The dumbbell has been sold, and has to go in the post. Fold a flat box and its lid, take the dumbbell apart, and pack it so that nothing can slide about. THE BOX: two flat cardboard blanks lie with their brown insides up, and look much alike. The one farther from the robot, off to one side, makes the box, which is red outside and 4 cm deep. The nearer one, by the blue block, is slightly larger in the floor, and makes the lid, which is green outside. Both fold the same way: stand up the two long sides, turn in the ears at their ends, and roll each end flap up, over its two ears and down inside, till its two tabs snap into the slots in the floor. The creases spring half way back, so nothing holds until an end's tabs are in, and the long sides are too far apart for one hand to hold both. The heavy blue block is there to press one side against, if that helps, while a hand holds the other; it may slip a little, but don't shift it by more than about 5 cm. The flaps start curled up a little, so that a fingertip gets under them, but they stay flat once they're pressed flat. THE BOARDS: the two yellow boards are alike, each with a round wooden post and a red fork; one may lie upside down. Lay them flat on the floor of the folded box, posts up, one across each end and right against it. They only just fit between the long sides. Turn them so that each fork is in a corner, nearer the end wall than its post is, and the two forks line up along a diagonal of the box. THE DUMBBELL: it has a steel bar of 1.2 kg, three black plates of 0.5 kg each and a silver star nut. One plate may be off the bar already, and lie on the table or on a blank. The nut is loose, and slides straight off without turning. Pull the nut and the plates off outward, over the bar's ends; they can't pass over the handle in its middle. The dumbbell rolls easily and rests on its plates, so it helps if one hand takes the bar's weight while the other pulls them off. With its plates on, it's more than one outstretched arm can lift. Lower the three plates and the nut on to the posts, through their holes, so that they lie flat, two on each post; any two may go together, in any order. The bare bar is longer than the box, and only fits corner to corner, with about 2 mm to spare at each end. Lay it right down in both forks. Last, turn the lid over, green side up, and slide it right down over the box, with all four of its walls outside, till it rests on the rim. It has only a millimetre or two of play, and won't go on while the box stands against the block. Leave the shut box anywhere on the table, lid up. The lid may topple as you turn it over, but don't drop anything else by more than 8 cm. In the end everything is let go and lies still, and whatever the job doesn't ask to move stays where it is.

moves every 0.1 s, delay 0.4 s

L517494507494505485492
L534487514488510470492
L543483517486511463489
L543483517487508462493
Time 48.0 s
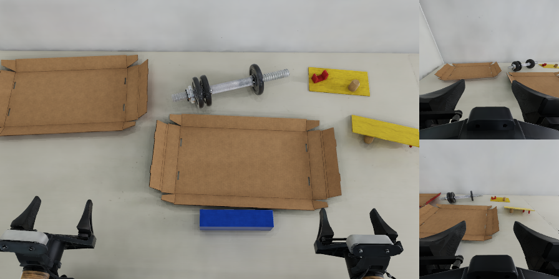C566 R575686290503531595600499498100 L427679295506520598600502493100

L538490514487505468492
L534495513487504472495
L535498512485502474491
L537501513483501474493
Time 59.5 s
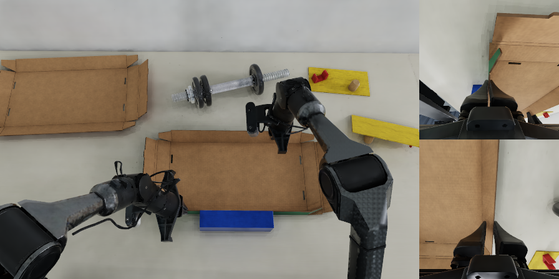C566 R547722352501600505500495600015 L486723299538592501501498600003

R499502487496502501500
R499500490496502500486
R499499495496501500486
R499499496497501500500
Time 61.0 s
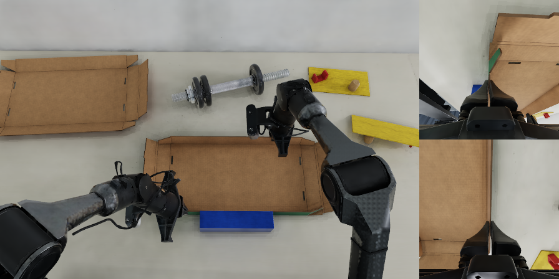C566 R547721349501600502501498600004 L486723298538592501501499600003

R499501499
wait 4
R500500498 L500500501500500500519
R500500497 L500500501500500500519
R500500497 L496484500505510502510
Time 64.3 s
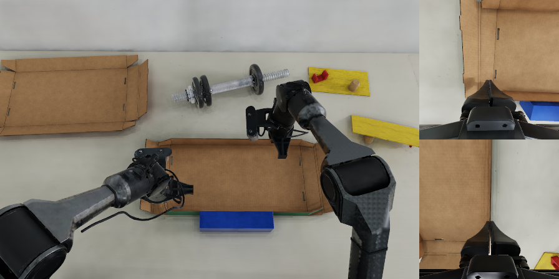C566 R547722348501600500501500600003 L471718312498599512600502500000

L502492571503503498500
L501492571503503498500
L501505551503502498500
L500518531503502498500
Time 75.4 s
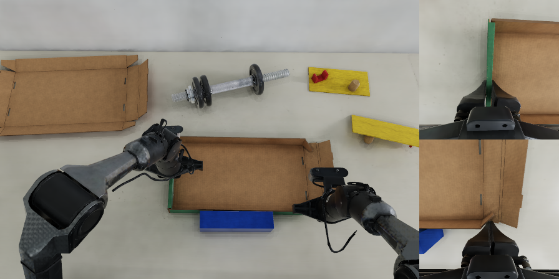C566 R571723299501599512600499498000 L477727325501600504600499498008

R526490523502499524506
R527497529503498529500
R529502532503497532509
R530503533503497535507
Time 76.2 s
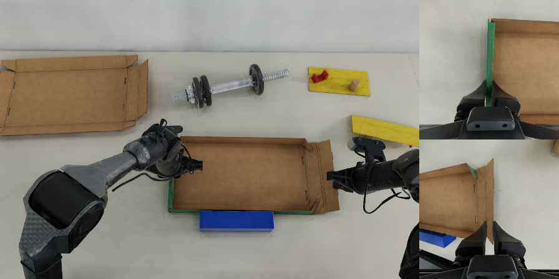C566 R585715315467593518594534496014 L477727326501600504600499498008

R470513501501498509505
R463505500501499508505
R462499499500499510511
R465495499500499512509
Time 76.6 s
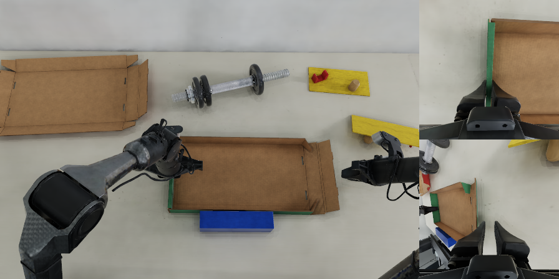C566 R592721323443580521581559497020 L477727326501600504600499498008

R467493498500499511511
R465491496500498510507
R463493495499497508505
R462494495499497506500
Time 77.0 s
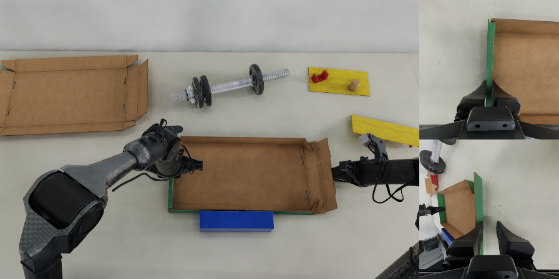C566 R583723323437575522576565497030 L477727326501600504600499498008

R463495495500497505500
R465497495500497503500
R475499496500497494500
R482502495498496486500
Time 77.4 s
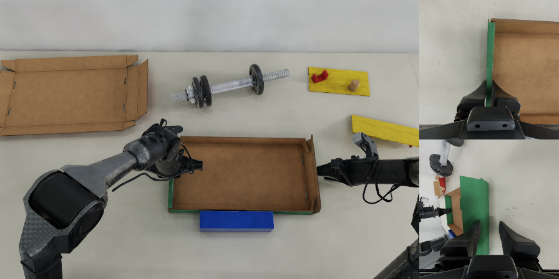C566 R575722324433570523572570497039 L477727326501600504600499498008

R489504495497497480493
R494506495497498478493
R497507495497498478494
R498508495497498478500
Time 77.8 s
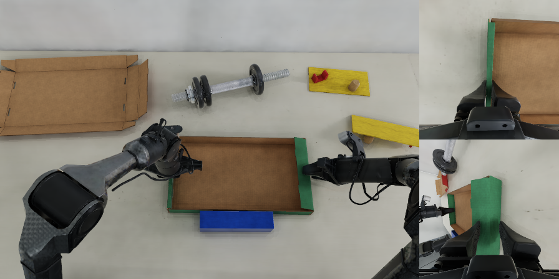C566 R567720325433571522573569498040 L477727326501600504600500498008

R499507495496498479500
R499507495496498480500
R500506495496498480500
R500506496496498480500
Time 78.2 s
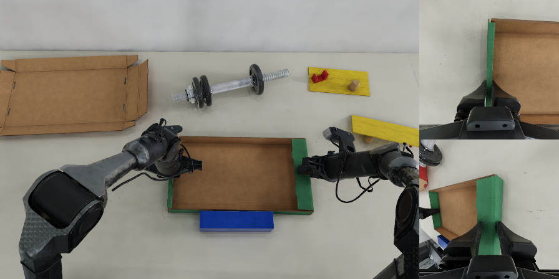C566 R565721325451585519587550498032 L477727326501600504600500498008

R501506496496498482500
R502507497495498483500
R503508497495498484495
R503510497494498484495
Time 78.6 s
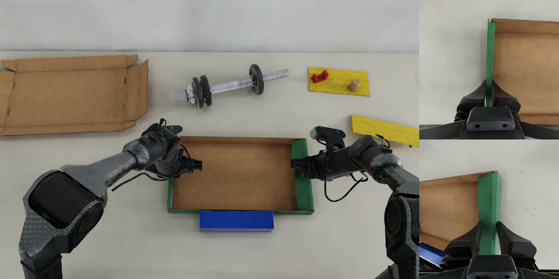C566 R565723324471595514596529497032 L477727326501600504600500498008

R505512497493499486484
R507512498493499489486
R505510497495499493492
R502508496496499496500
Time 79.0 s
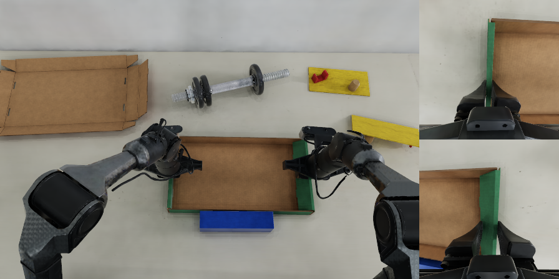C566 R565724324489599510599511498029 L477727326501600504600500498008

R501507495497499498485
R501507496497498498485
R500507496497498499491
R499507496497499499492
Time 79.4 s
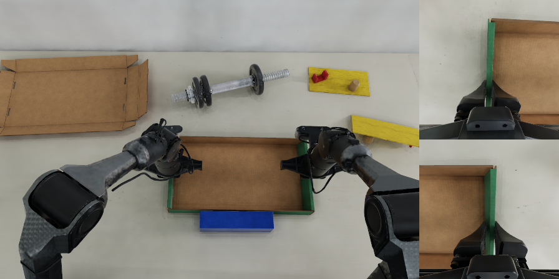C566 R567725324499600505600501497016 L477727326501600504600500498008

R499506496498499499492
R499506496498499500492
R499506496
R499506496
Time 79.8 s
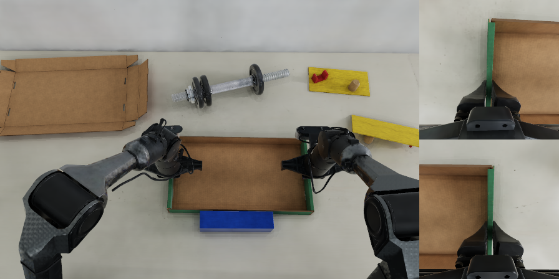C566 R567725324501600505600500498009 L477727326501600504600500498008

R499506496
R499506496
R499506496
R499506496
R499506496
R499506496
R499506496
R499506496
R499506496
R499505496
R499506496
R499506496498499500518
R499506496498499500518
R499505496498499500513
R499498500
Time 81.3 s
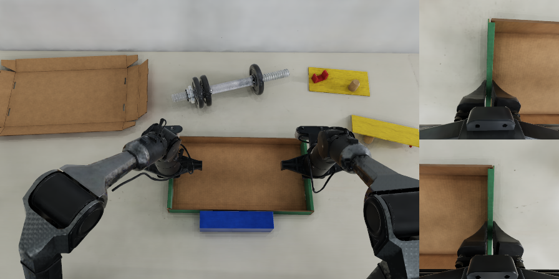C566 R567725324501600505600499498009 L477727326501600504600500498008

R499495502
R500495502
R500495502
R500481502
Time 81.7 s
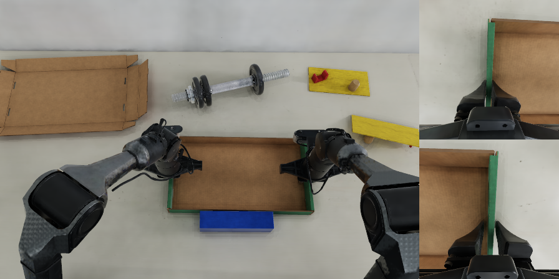C566 R567728322501600501600499499025 L477727326501600504600500498008

R500468502
R505457500503500500500
R510452499505501501500
R523451498512500502509
R535451497517501502509
R542453494521501500511 L500484501
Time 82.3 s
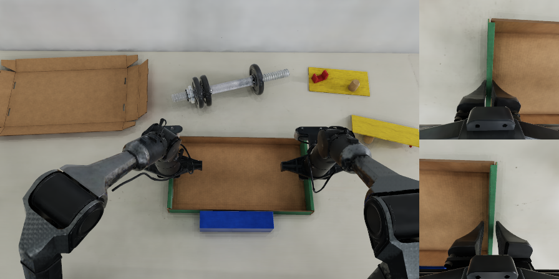C566 R567723323501600503600499500025 L477727326501600504600500498008

R543454494523501498507 L500469502
R529469499517501498500 L500455503
R515484502510500499500 L499444505
R506495503504501500500 L487444504
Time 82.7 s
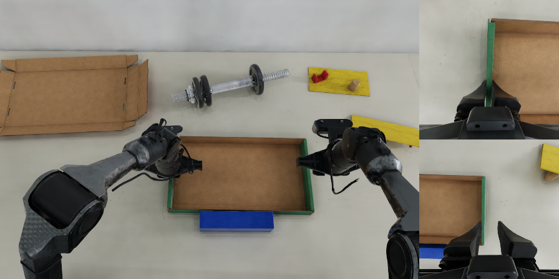C566 R574706321499599516600501500035 L477727326501600504600500498008

R504498503 L474449500
R503497503 L455464496501499499493
R503497503 L439479493501497500493
R502498503 L431490489500497500493
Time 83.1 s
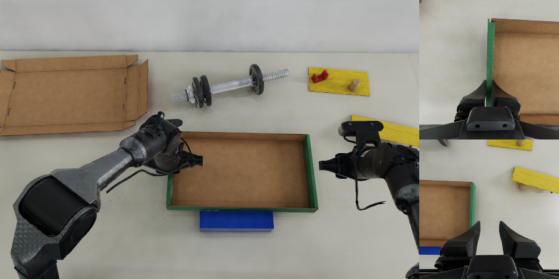C566 R582698319501595531600499500039 L477716325499600503600501498008

R502498502 L431493488501497500493
R501499502 L433493490503496499493
L435493490503495499493
L435493487503492499493
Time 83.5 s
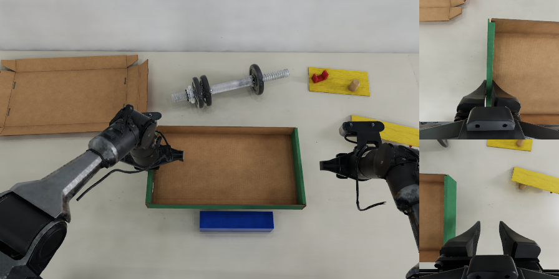C566 R583697320501595532600499500039 L463707323499600502600501500008

L435493484503491499493
L436493481503488500493
L436494480503487500493
L436494479503485500493
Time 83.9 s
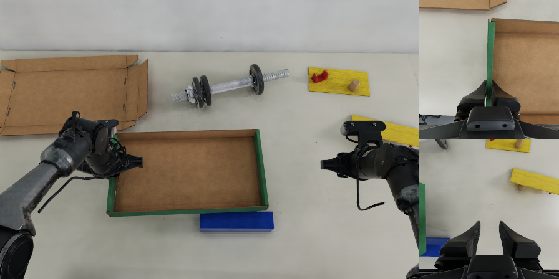C566 R583697320501595532600499499039 L441707318499600501600501505008

L436494478503485500493
L436494477503485501493
L436494476503485501493
L437494473503484501493
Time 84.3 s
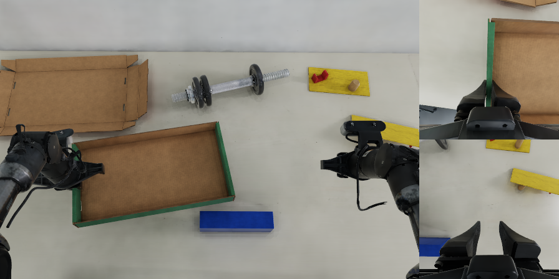C566 R583697320501595533600499499039 L420707311499600500598501520008

L439494470502482501493
L443494463502479501493
L446494459502476501493
L451494453502473501493
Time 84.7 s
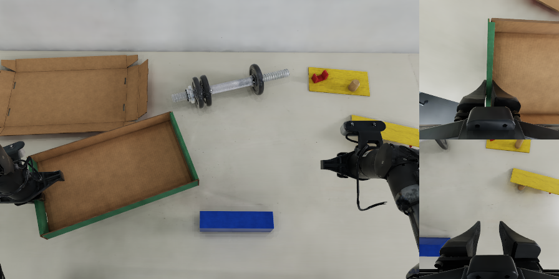C566 R583697320501595533600499499039 L399706303499600501593501538008

L456495449502471502493
L460495445501469502493
L462496443501469502493
L467498440501469502493
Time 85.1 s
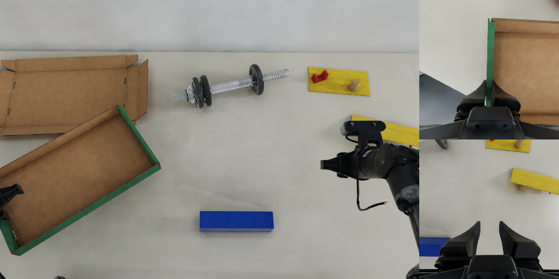C566 R583697320501595533600499499039 L381706291499600501580500560008

L470501438501469502493
L478506436501470502493
L484510435501471502493
L493514434500473502493
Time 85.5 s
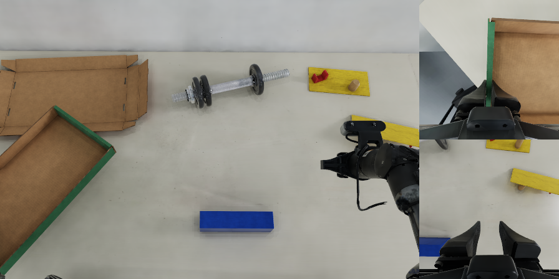C566 R583697320501595533600499499039 L369706275498600501559500581008

L499517434500474501493
L502518436500476501493
L502519437500477501493
L501522451500483501493
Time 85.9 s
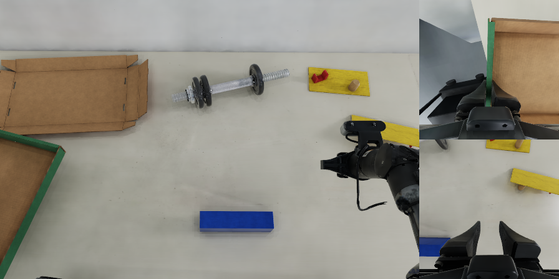C566 R583697320501595533600499499039 L361708255497600500527501596008

L500526466500488502493
L500528482500494502493
L499527490
L499517494
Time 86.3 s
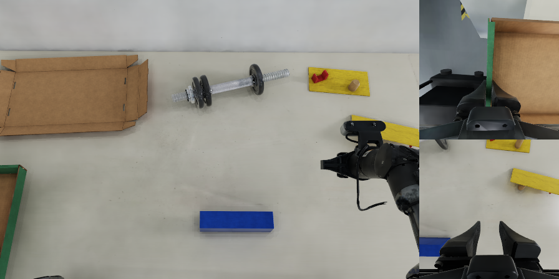C566 R583697320501595533600499499039 L362716232497600499495500600008

L499506495
L499500496
L500499497
L500499497
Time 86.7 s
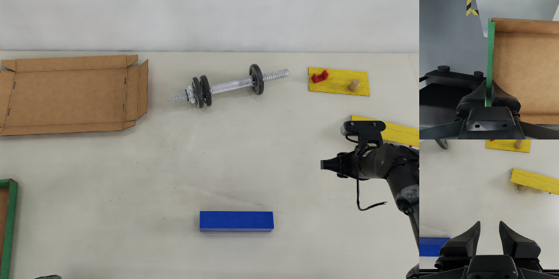C566 R583697320501595533600499499039 L362726226497600500488500599008

L500499496
L500499497
L500499497
hold
hold
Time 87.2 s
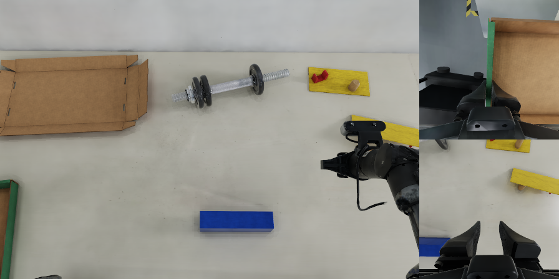C566 R583697320501595533600499499039 L362727226496600499488500599008

hold
hold
L500499500500501500519
L500500500500501500519
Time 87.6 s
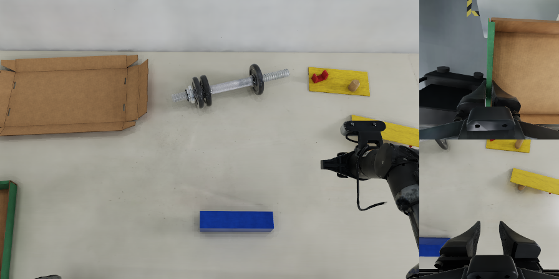C566 R583697320501595533600499499039 L362727225496600500487500599008

L500500500500501500514
hold
hold
hold
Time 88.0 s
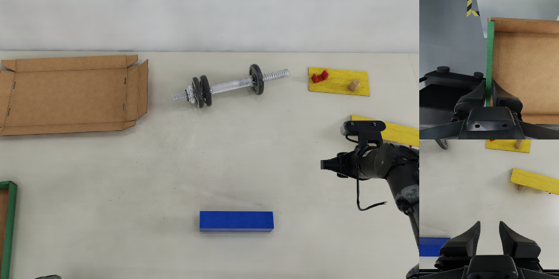C566 R583697320501595533600499499039 L362727225496600500487500599019

hold
L500482500
L500464501
L500450504
L501445507
L504459521504501501500
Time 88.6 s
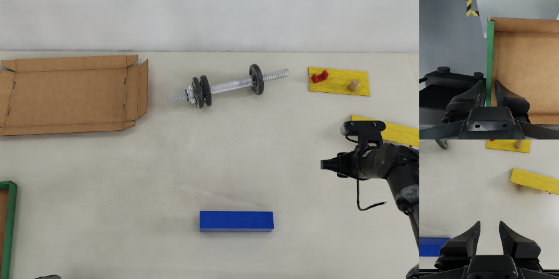C566 R583697320501595533600499499039 L362726225496600499488500599026

L506473534506502501500
L506484542508502502500
L507491545509503502500
L508496547510503502500
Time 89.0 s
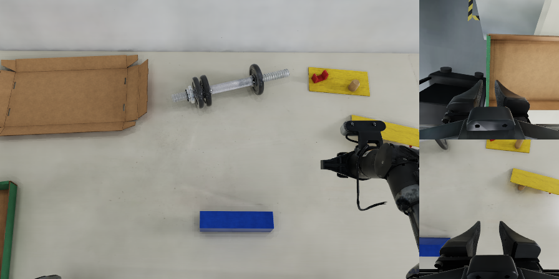C566 R583697320501595533600499499039 L361712226495600500488500599026

L509498548510503501500
L506499535507502501500
L506498534507502500500
L506498538508503500500
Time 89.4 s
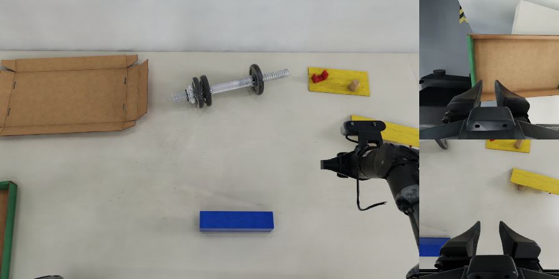C566 R583697320501595533600499499039 L362706238491599508492492599026

L506498545509504501500
L505498534507503500500
L504498534507503500500
L504498537508504500500
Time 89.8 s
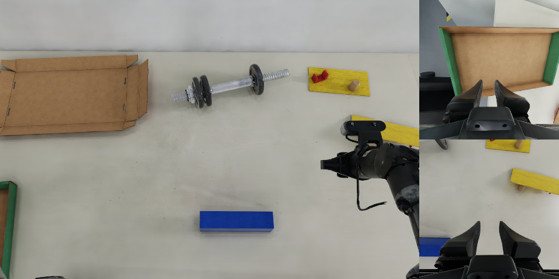C566 R583697320501595533600499499039 L364706250491598516496483599026

L505497544509505500500
L504498533507503500500
L505499533506503499500
L505499537507503498500
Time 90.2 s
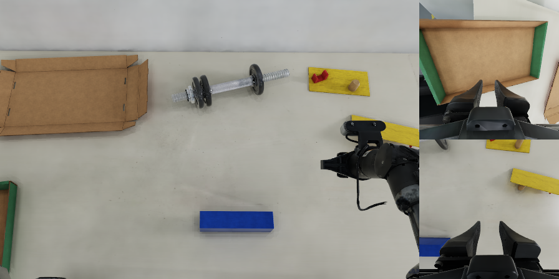C566 R583697320501595533600499499039 L366706262492597525502475597026

L507500544508504497500
L504500533506502497500
L503501534506502496500
L502501538506503496500
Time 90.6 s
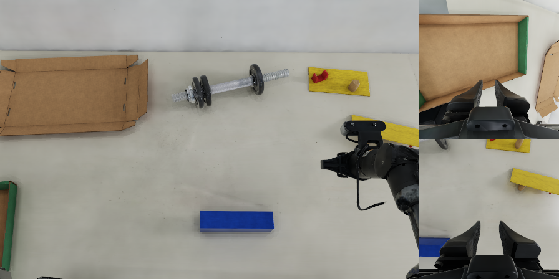C566 R583697320501595533600499499039 L368705273494594533507468594026

L503502545507504495500
L501501533506502496500
L502503533505501495500
L502505537505501494500
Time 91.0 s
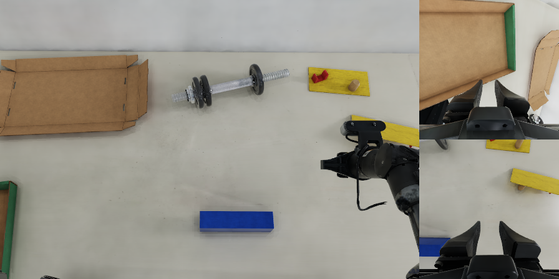C566 R583697320501595533600499499039 L370705285500592539510461592026

L504506545506502493500
L502504533505501495500
L503504534505501495500
L503505537505501495500
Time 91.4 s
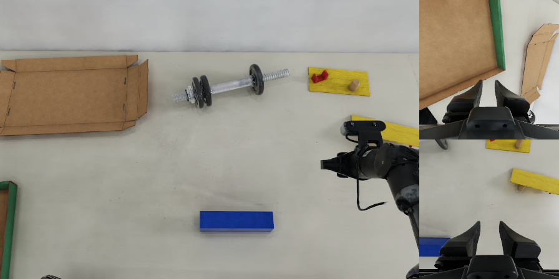C566 R583697320501595533600499499039 L372707296506589544511455589026

L504506544505501494500
L503504533504500496500
L503504533504499496500
L504505538504499495500
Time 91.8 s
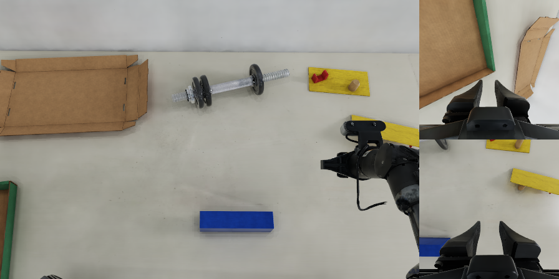C566 R583697320501595533600499499039 L373709307513586549510450586026

L505506545505500494500
L504504533504499495500
L503504533504499496500
L504505537504498495500
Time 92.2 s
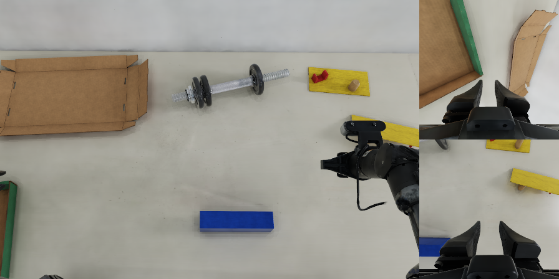C566 R583697320501595533600499499039 L374711318517584552508446584026

L505505542505499495500
L504503533504499496500
L504503529504498496500
L503502526503498497500
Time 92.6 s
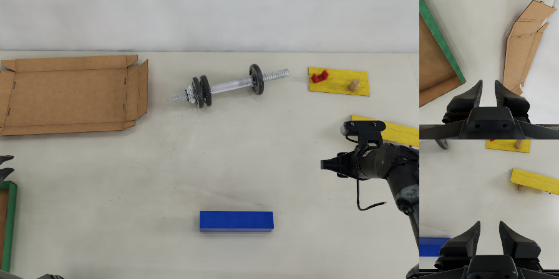C566 R583697320501595533600499499039 L376714329522580555505442582026

L503502525503498497500
L503501522503499497500
L503501518502499498500
L503501515
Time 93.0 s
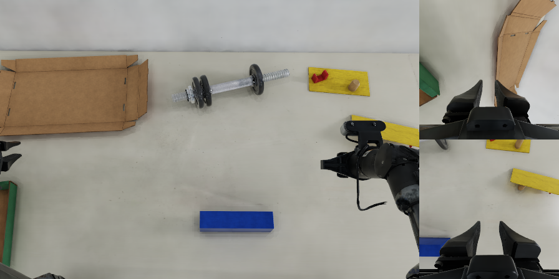C566 R583697320501595533600499499039 L377716340525577559502439579026

L503500514502499498500
L502500513
L502500513
L503500513
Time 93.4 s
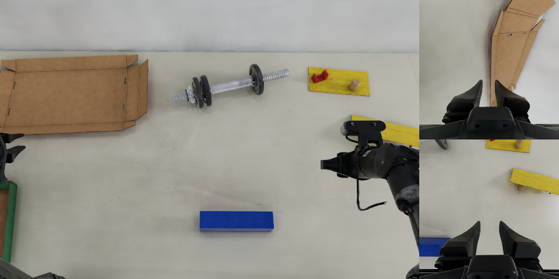C566 R583697320501595533600499499039 L378717345526575561500437578026

L503499510
L502499507
L501499505
L501499504
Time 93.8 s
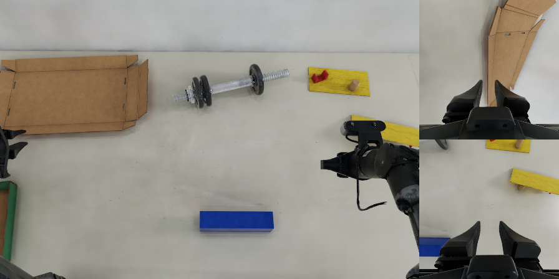C566 R583697320501595533600499499039 L378717348526574562499436577026

L502498504
L502498504
L501499503
L501499502
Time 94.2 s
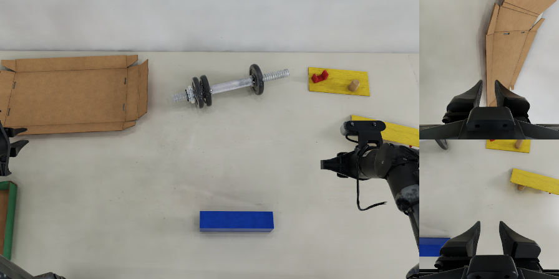C566 R583697320501595533600499499039 L378717349526574562498436577026

hold
hold
hold
hold
L502507507501500499500
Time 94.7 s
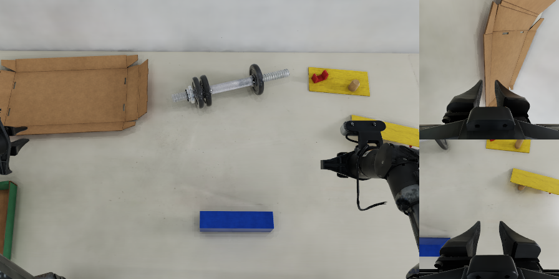C566 R583697320501595533600499499039 L378717350526574562498436577026

L504515513
L505519517
L505518516
L502511511
L500508509
L499508508
L499506506
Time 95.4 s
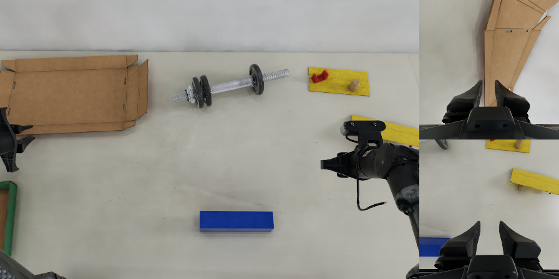C566 R583697320501595533600499499039 L380722354527573562496436577026

L500504503
hold
L499502503501501501490
L499502506501501501490
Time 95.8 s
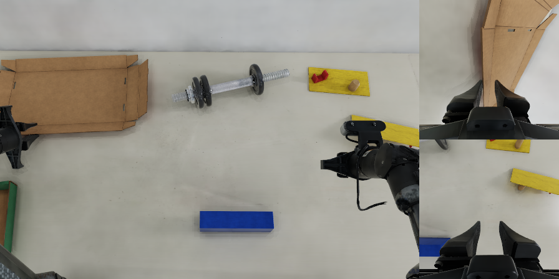C566 R583697320501595533600499499039 L380725357527573563496436577026

L499502505501501501495
L500501503
hold
L500497502500501501492
